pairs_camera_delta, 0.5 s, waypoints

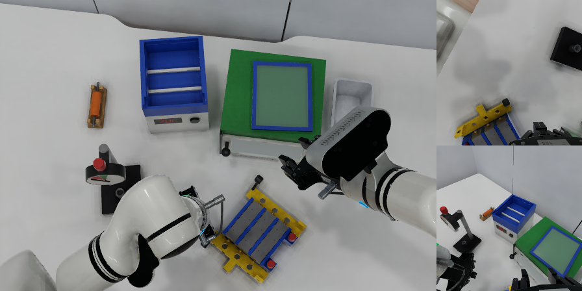R 115 12 792, -43 -21 88, 74 -64 21, 33. L -28 115 927, 10 10 99, -43 -89 13, 0. Camera 1025, 0 -32 -95

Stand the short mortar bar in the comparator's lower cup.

R: position x=+0 y=+0 z=+0 rotation rx=-0.1 ry=+0.0 rz=+0.5 grip=-1 | L: position x=+33 y=+71 z=+44 rotation rx=-1.8 ry=+5.3 rz=-26.7
